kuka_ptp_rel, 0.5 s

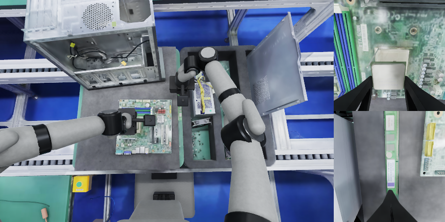R joints -56 12 -47 -44 -40 -72 -79, 516 -96 31, -21 0 -98, 1 100 -1, 0. L joints -90 38 -107 -109 44 42 -26, 372 117 51, 0 -3 -100, -100 -1 0, 39. Torso joints 671. Base. Camera 260 -39 770, 23 1 -97, -1 -100 -1

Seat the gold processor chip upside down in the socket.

R: PTP_REL {A1 -0.05, A2 0.00, A3 0.00, A4 0.00, A5 0.00, A6 -0.08, A7 0.03}
L: PTP_REL {A1 0.31, A2 -0.13, A3 -0.29, A4 0.27, A5 -0.49, A6 0.07, A7 0.04}
L: GRIP(34.9)
